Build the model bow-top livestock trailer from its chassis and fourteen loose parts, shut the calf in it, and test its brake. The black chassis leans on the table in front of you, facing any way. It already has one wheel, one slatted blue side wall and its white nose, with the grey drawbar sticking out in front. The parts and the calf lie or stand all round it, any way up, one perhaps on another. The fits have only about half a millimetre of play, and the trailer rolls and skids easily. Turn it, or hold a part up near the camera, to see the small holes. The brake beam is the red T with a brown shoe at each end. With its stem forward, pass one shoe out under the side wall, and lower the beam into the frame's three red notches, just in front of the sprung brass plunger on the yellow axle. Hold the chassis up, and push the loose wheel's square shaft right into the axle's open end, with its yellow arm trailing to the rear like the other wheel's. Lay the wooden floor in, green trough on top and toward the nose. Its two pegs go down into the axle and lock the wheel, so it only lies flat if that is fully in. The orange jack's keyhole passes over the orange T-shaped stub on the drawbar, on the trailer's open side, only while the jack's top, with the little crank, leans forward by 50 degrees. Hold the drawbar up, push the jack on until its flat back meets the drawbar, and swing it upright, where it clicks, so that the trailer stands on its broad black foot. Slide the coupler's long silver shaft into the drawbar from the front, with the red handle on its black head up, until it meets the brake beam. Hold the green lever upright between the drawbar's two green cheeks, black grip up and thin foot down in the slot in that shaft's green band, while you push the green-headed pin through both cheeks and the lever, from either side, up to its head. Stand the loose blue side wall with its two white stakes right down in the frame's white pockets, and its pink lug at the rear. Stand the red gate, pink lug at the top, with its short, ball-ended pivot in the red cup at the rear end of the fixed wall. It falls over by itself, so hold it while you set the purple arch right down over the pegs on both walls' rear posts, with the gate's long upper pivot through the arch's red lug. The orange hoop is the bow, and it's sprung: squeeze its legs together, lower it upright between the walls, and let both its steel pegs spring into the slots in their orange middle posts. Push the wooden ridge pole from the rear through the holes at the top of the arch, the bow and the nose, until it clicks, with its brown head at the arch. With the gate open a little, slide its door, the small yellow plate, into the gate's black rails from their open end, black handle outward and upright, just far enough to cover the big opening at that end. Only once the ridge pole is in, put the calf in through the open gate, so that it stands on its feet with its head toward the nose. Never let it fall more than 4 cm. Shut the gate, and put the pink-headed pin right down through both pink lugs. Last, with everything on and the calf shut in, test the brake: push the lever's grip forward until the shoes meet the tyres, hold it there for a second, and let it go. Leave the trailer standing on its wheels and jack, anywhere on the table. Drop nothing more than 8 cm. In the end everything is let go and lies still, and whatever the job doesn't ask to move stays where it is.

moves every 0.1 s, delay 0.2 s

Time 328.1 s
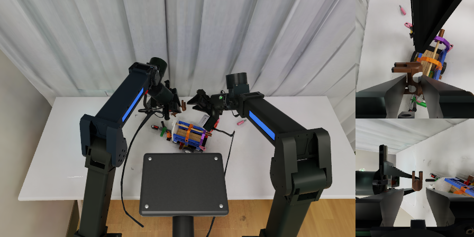C559 R512657357419552526555584502039 L504670360555584501500502400022

R499502497
R499502498
hold
hold
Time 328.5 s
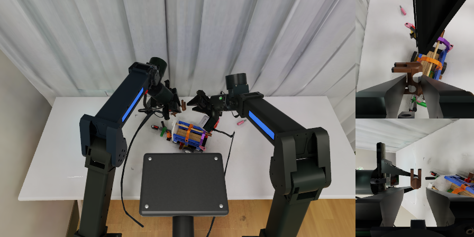C559 R512658356418553524554584501039 L504670360555584502500502400022

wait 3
R495503502
R491506504
R491506505
R493504506
R495502507
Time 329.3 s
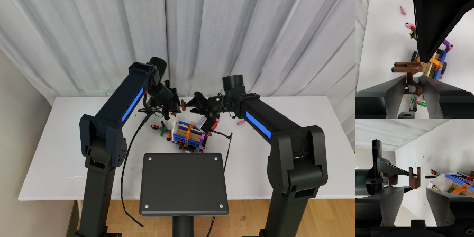C559 R509660356418553522554584499039 L504670360555584502500502400022

R495502506
R496502506
R496502506
R495502506
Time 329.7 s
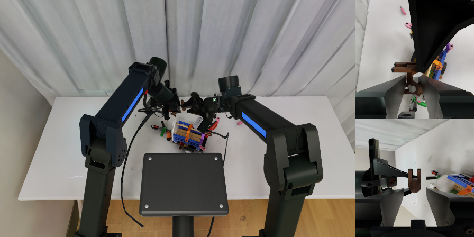C559 R507661357418552522554584499039 L504670360555584502500502400022

R497501505
R499500504502501499460
R501499504502502499460
R501499504501502499475
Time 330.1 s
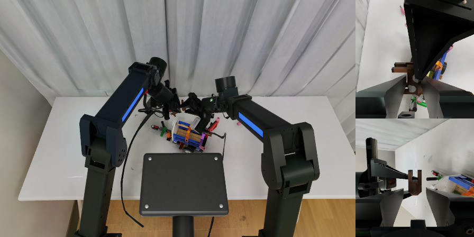C559 R505663357418552522554584499032 L504670360555584502500502400022

R501499504501501499479
R501499503501501499479
R502499503501501499479
R502499503
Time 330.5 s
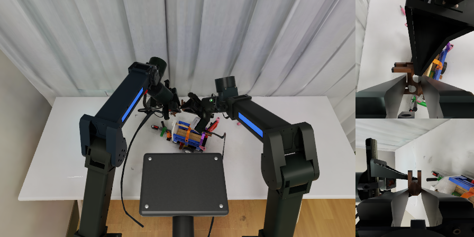C559 R505663358418553522554584499022 L504670360555584502500502400022

R502499503
R501499502
hold
hold
hold
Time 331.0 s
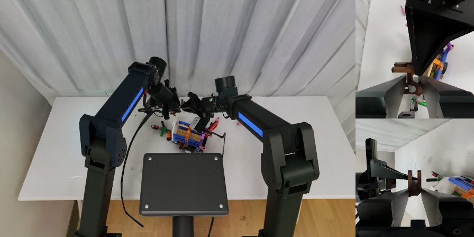C559 R505663358418553523554584500022 L504670360555584502500503400022

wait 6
L500500499500500500514
L499500499500500500509
L499500499500500500507
L499498501
L499498501
L499498501
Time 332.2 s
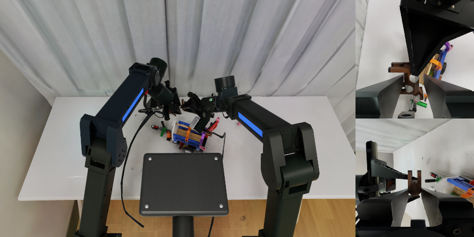C559 R505663358419554524555583499022 L504670360555584501499502400031

hold
hold
L496494501
L492489501
L490486501
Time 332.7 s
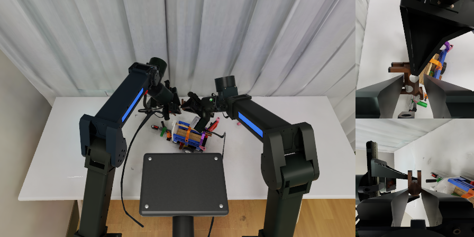C559 R505662358419553524555584499022 L504670360555584501500502400031

R502504500 L489485501
R507503495497502499490 L490484500
R512500490495503500490 L490484500
R518496483492504503490 L487487500506500501500
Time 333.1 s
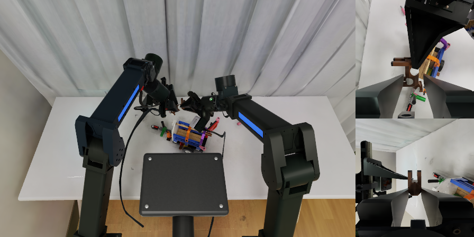C559 R505661358418552524554584501022 L501665359555584501500501400031

R520494478489505505490 L482491499511500501500
R530494468483507509490 L470496495520499503500
R538495461478510511490 L460500493526499504500
R547499456473513514490 L448501492530498506500
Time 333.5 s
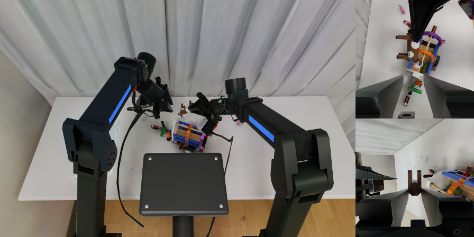C559 R513660353419553525552585490022 L495662355554584505501505400031

R550503453470514516490 L442501491530498507500
R551511452467516518490 L439501488528498509500
R550516453465517520490 L439500487527498511500
R544525461464518522490 L438500485526498513500
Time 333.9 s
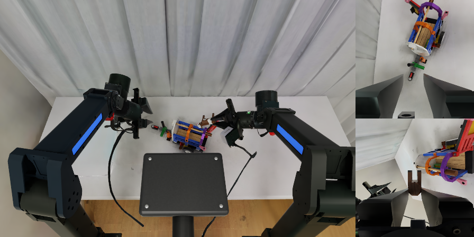C559 R534660340417549525535582455022 L475663346546583531503533406031

R537530467463518524490 L437500485526497514500
R523536480464518526490 L443498487524497515500
R513537490465519527490 L449496490522497515500
R498537505467518526490 L460495494519498514500
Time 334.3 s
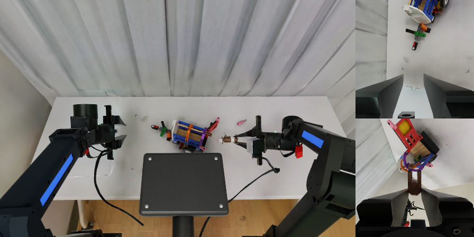C559 R554672329413541527501557418022 L452666335532578554501556417031

R489535516470517524490 L466494497517497514500
R481526521477513520490 L475493500515498512500
R480518521483510516490 L479492502513498511500
R483511516490506511490 L485492504511498510500
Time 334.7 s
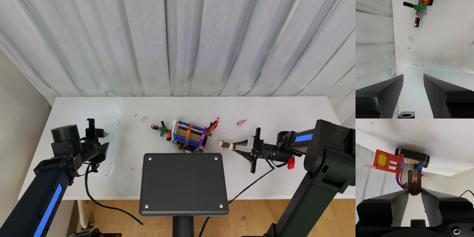C559 R554689331410529532472517406022 L439666329518571568495570428031

R486509510495503507490 L488491505510498509500
R488506505497501505490 L491491506507499506500
R489505502498500504490 L494491506506500504500
R493501499499499503490 L495492506505500503500
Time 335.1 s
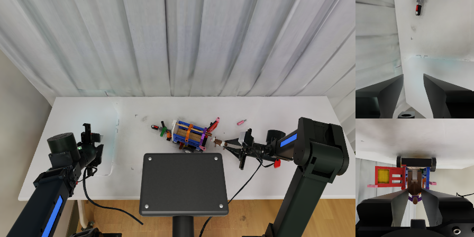C559 R549696337410525536463503407022 L435667327511567573490574434031

R496499497 L496492506505500503500
R497498497 L497491506504500503500
R497498496 L497492506504500503500
R497499496 L497493505503500502500
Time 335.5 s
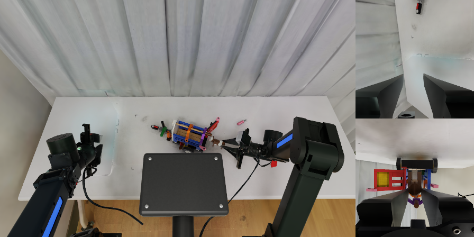C559 R547697338410525536463502407022 L434666327510566574490575434031

R497499496 L499496503
R497498497 L499498502
R498499498
R498499498
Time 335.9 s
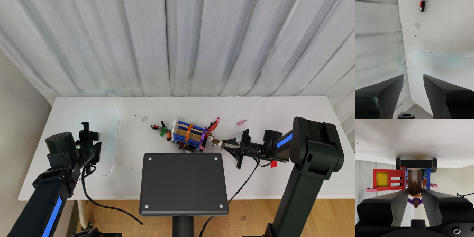C559 R547697338410524536463501407022 L433664329509565576488576436031

R499500499
hold
hold
hold
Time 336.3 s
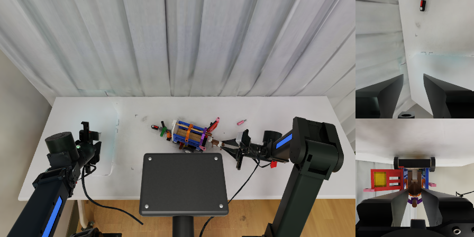C559 R547697337409523535464500407022 L433664329509564576488576437031

R493500503
R486500506
R482500509
R483501511
R484502511
R484502511
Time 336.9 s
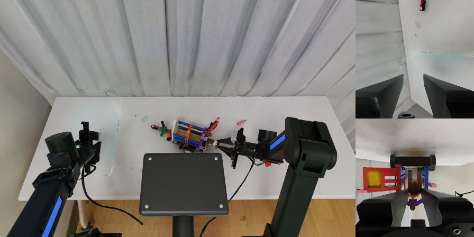C559 R541696338408522534466501406022 L433664329509564576488576437031

R484502511
R484501511
R485501511
R487501511
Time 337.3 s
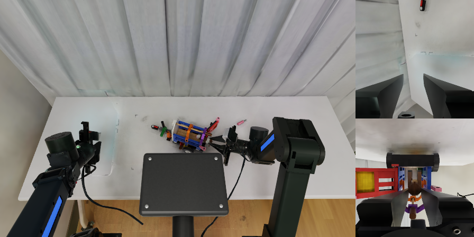C559 R534696341408522533466500406022 L433664329509564576488576437031

R491501509
R493501508
R494501507
R494501507
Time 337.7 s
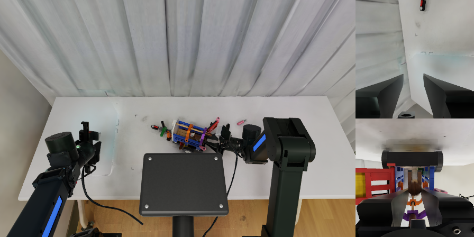C559 R528696343408523533466500406022 L433664329509564576488576437031

R495501507501502500490
R496501507
R499502506
R501503505
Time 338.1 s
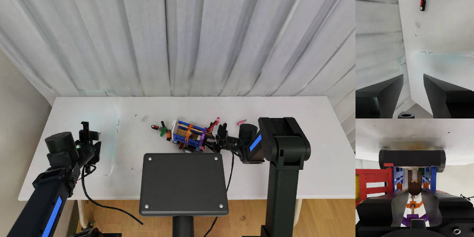C559 R525697344408522533466500406022 L433664329509564576488576437031

R502505504500503499490
R502505504500503499490
R502503504
R502501503
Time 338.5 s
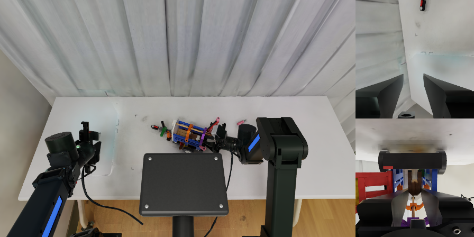C559 R525698344408522533466499406022 L433664329509564576488576437031

R502501503
R502501503
R501501503
R501501502
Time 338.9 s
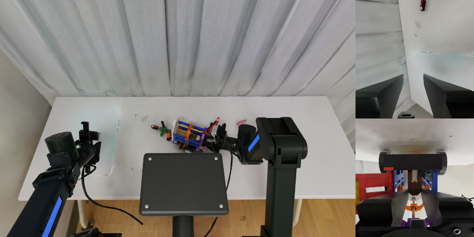C559 R525698345409522534465499406022 L433664329509564576488576437031

R501501502
R501501501
hold
R501502501
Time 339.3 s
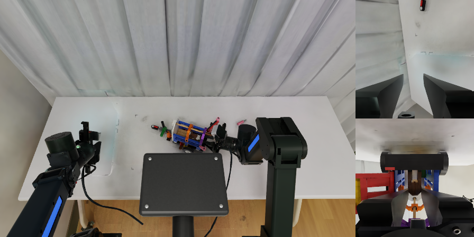C559 R525698345409522535464500407022 L433664329509564576488576437031

R501502501
R501502501500500499514
R501502501500500499506
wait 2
R499499498
R499499498
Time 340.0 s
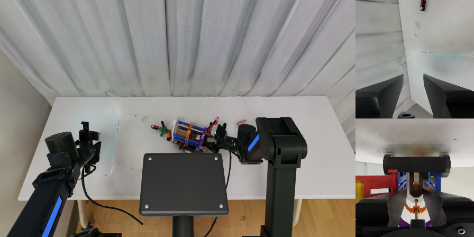C559 R525699346410524536463500407028 L433664329509564576488576437031

R499499498
R499499498
hold
R505499498
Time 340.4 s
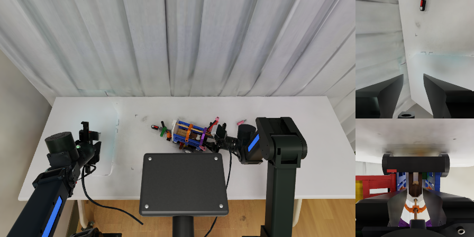C559 R525699345409523535464500407028 L433664329509564576488576437031

R510499496
R515498493
R517497492
R522495491501500499472
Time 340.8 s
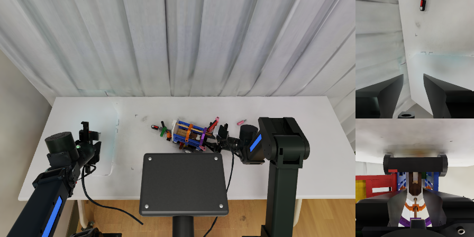C559 R528699345409523535464500407028 L433664329509564576488576437031

R526494491502500498472
R532488498507498488486
R536483505512496478500
R535482513516491468500
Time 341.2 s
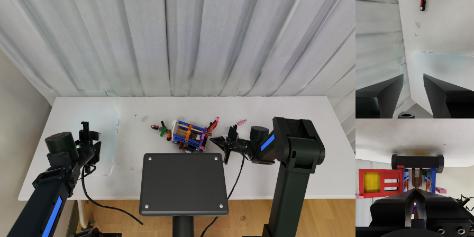C559 R537696343410525536463503407000 L433664329509564576488576437031

R531487516516487463500
R520491517513481462500
R513493518511478463500
R501497517509474465500
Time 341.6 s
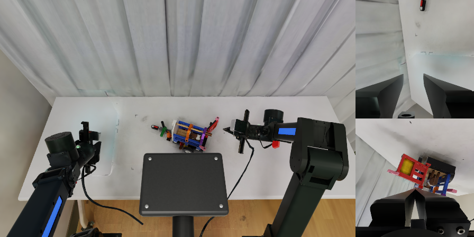C559 R550687351421549536481536409000 L433664329509564576488576437031

R495501515506472466500
R487505512504470469500
R483507510502468472500
R482509506500471477500
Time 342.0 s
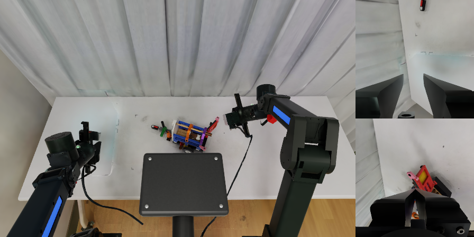C559 R548684361439576523530549418000 L433664329509564576488576437031

R483510501498475481500
R484509498497480485500
R485509497497484488500
R491512496497491493500
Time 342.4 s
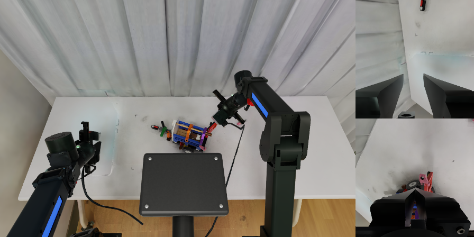C559 R540686365457590508568539438000 L433664329509564576488576437031

R497515495498496497500
R501516496
R502516499
R501510499
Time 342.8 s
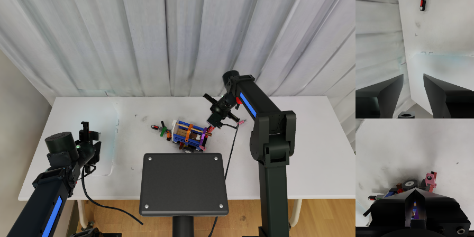C559 R536691365463593502578533446000 L433664329509564576488576437031

R501505498
R501502498
R501501498
R501501498
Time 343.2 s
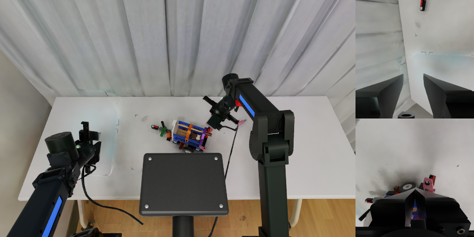C559 R536694365463593502578533447000 L433664329509564576488576437031

R501501498
R501501498
R501501498
hold
hold
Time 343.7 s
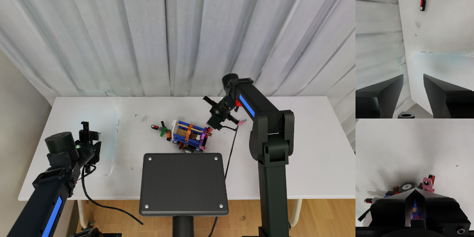C559 R536694365463593502578532447000 L433664329509564576488576437031

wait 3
R502499498
R505500495
R510499493500505500500
R513498494501510500500
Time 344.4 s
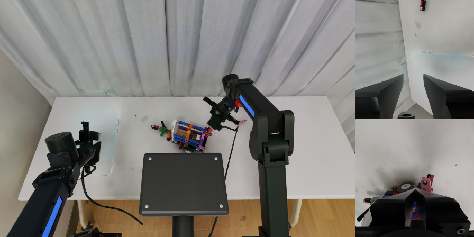C559 R537694363464593501578531446000 L433664329509564576488576437031

R514498493502514500500
R513498492502515500500
R511498491502515500500
R509498490502516500500
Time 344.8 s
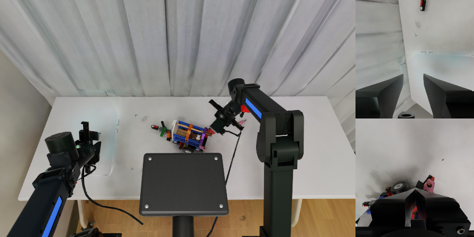C559 R542695359464593504571530436000 L433664329509564576488576437031

R506498489502516500500
R505498489502516501500
R503498488502516501500
R501498488502515501500
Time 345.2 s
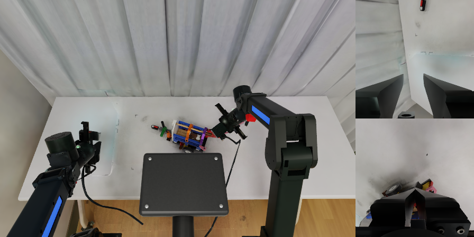C559 R545695353466594511557530423000 L433664329509564576488576437031

R498497488502515500500
R496497488502516500500
R492497489502516501500
R491498490502515501500
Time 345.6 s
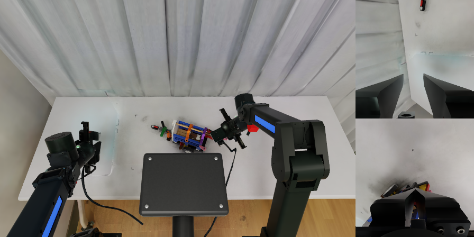C559 R546695347469594517541529414000 L433664329509564576488576437031

R489497492503515501500
R487497492503515501500
R485497494503516501500
R484497495502516501500
